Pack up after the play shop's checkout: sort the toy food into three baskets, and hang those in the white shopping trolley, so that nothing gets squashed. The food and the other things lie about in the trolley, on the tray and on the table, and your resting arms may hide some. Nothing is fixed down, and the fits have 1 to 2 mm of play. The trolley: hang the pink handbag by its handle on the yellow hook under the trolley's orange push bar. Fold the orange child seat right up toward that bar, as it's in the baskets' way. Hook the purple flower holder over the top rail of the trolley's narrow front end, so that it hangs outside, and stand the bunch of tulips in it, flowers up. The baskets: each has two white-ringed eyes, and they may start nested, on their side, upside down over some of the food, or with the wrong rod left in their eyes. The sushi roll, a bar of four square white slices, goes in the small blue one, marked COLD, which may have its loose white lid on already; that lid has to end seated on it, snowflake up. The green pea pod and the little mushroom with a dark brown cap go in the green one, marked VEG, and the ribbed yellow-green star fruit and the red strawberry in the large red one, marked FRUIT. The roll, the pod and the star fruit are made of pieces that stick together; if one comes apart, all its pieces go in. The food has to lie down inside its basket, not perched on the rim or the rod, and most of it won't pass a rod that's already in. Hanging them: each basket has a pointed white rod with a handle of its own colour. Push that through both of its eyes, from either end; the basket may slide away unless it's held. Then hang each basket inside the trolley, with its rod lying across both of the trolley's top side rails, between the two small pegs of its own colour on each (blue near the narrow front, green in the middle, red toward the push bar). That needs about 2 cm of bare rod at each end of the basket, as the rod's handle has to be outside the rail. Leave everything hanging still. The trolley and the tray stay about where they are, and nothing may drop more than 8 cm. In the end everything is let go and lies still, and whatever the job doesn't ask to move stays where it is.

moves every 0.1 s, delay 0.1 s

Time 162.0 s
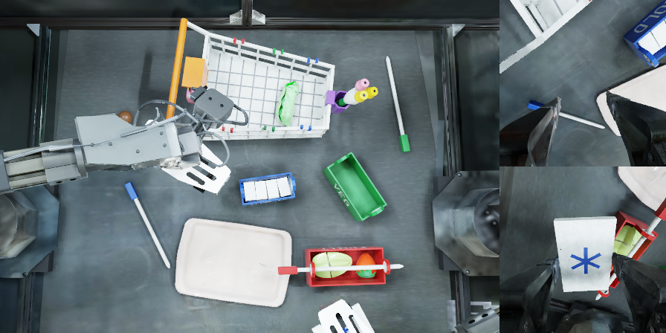C582 R543676205500600500454500589052 L477680273501600501587499450048

R483504538505506496490 L466505506500481503500
R480501541504507497490 L470507505500484503500
R479499540503506498490 L473507503500485503500
R480499540504506498490 L473508503500485504500
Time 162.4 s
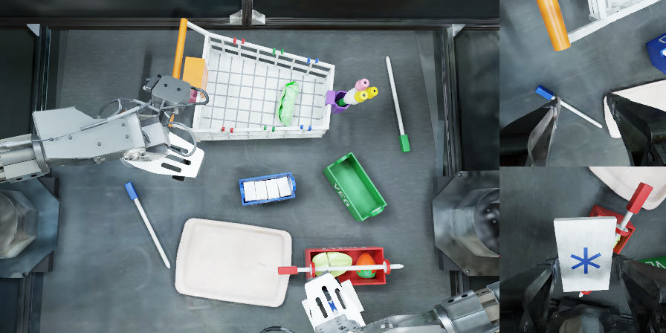C582 R539678216505600504460498592052 L467679275502600502596499472048

R480499540504506498490 L473508504499485504500
R480499540504505498490 L473508504499486504500
R486499527502504499490 L480509502499490504500
R486499528503504499490 L480509501499490504500
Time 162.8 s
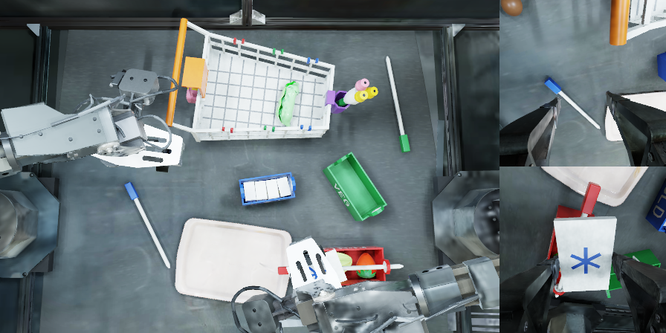C582 R533678229508599508466495594052 L460677277502600502599498489048

R483499531503504498490 L477509501499488505500
R481499539504505498490 L473509503499486505500
R486499530503504499490 L479510502499490505500
R486500529503504499490 L479510502499490504500
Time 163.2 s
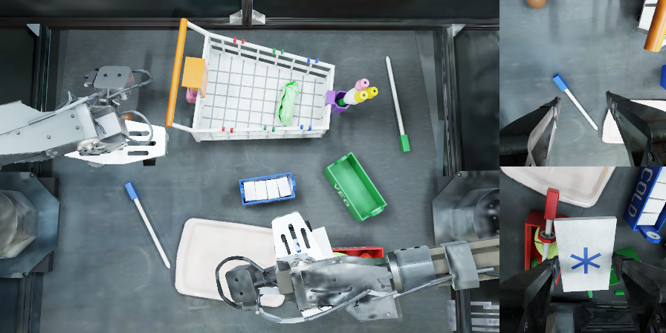C582 R528678239511599512471492595052 L454676277502600503600498503048

R484500531503504499490 L477510502498488505500
R482501539504505498490 L474509503498486505500
R487500530503504499490 L480509501498491505500
R487501530503504499490 L482508501499491504500
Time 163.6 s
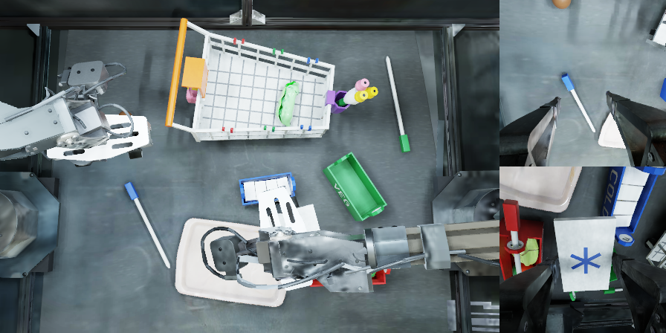C582 R523679249514598515475489596052 L448676279502600503599498516048

R485501530503504500490 L482508501499490504500
R484503533503504499490 L481509502499489504500
R487502530503504499490 L483509501498491504500
R489503523503503500490 L486509500498493504500
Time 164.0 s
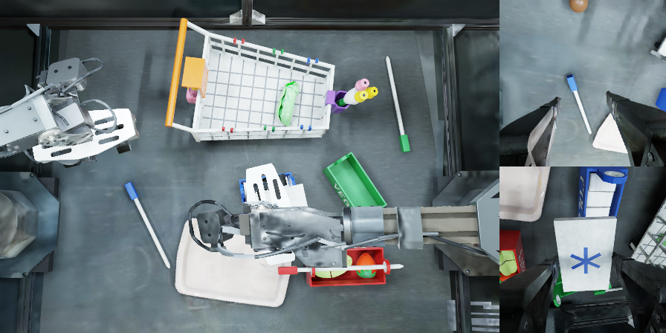C582 R518681259516597517479486597052 L444674280503600504596496528048

R491504518502502501490 L489509500498495505500
R491504514502502501490 L490510499498496505500
R492504514502502501490 L491510499498497505500
R493502513 L491510500498497504500
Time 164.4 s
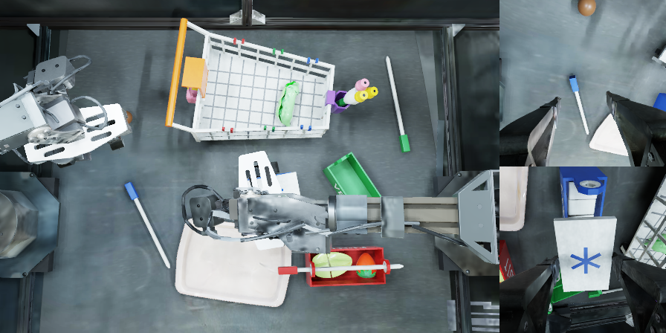C582 R516684264517597519482484597052 L442674280503600504594496533048

R495500509 L493511500498498504500
R497501506 L494512498498498505500
R497503504 L494512497498499505500
R498505504 L495512497498500505500
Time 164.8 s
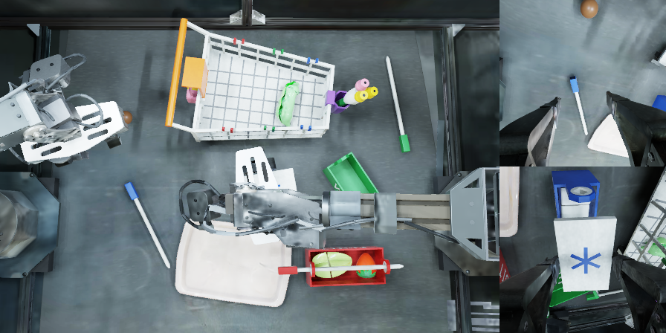C582 R514685265517597520482483597052 L441673281504600504594495535048

R499506504 L495512498498500505500
R501504504 L496510498498500504500
R502502503 L497507499499500503500
R503502503 L499504499
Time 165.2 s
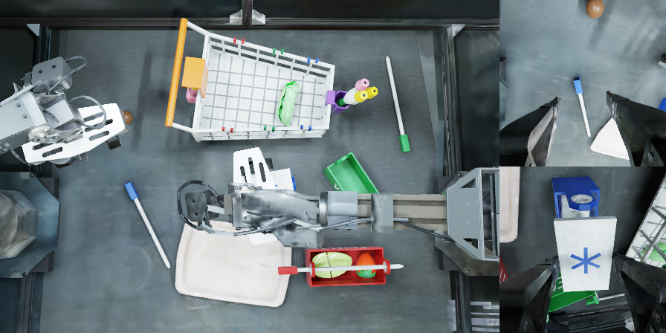C582 R513686265516597520482483597052 L440675280501600503594498535048

R503501503 L500502500
R502501503
R502500503
R502500503
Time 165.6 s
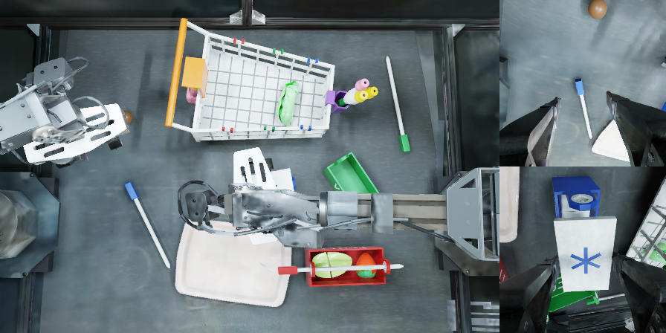C582 R514687266516597520482483597052 L440676280499600503594500535048

R501500502
hold
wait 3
R503505501
R506510500500500499490
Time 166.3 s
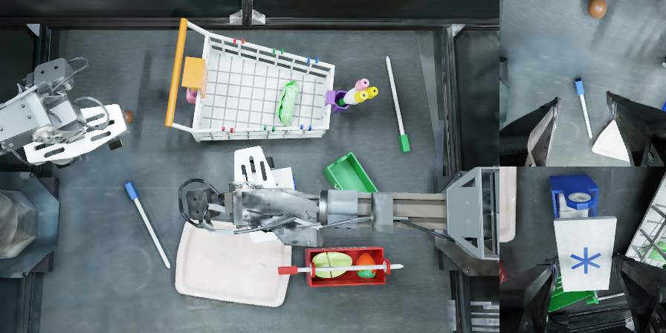C582 R514687266516597520483483597052 L440676280499600503594500535048

R504510499
R501508498501499500490
R495503497
R491500497
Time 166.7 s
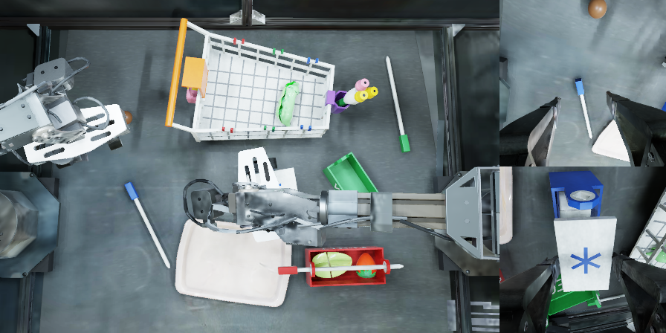C582 R516690266517596520483483597052 L440676280499600503594500535048

R489498496500499501490
R488497494
R492498496499499507490
R495499498498500512490
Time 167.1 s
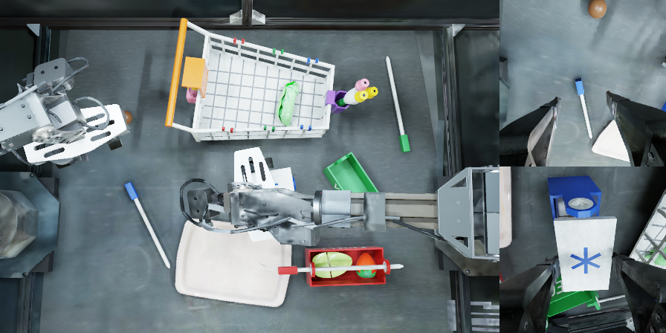C582 R514691267517596521483482597052 L440676280499600503594500535048

R497500498498500514490
R498500499498500513490
R499504499498500511490
R498506499498500509490
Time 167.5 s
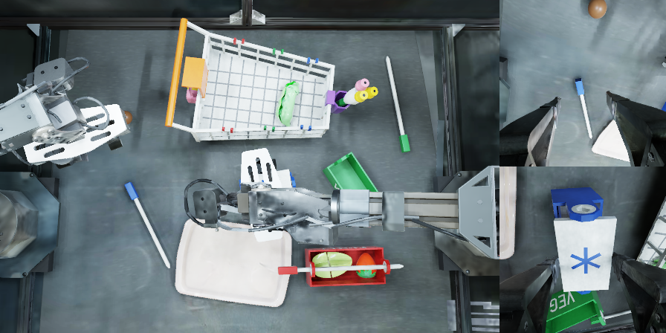C582 R514693266505598519485482597052 L440676280499600503594500535048

R499509500499500506490
R500512500
R499508500
R498505500
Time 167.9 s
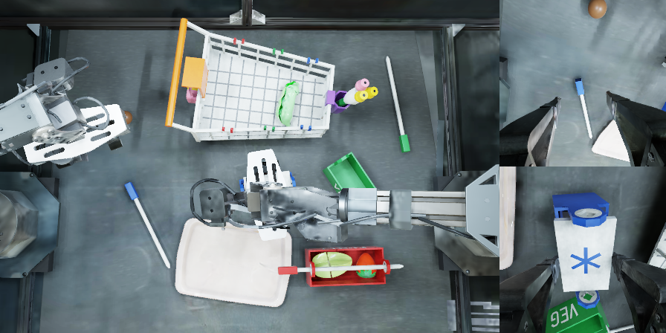C582 R514697266500598518486483597052 L440676280499600503594500535048

R499501497
R498497494500499502490
R499498493
R498498493
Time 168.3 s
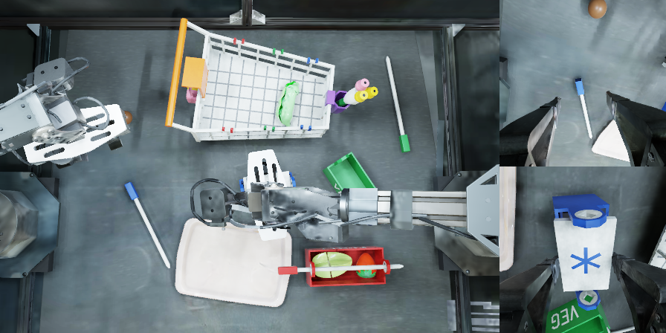C582 R514697266498598518486482597052 L440676280499600503594500535048

R498501494496499500490
R496502495492500499490
R496503497489500499490
R496503500489500499490
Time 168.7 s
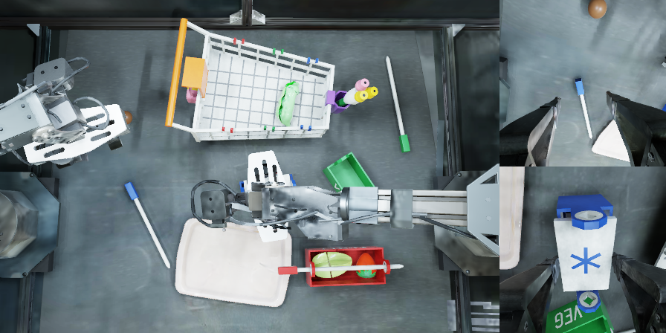C582 R514698265499599513486487598052 L440676280499600503594500535048

R496502500491500499490
R496502498493500500490
R496501497496499500490
R496501497497499500490
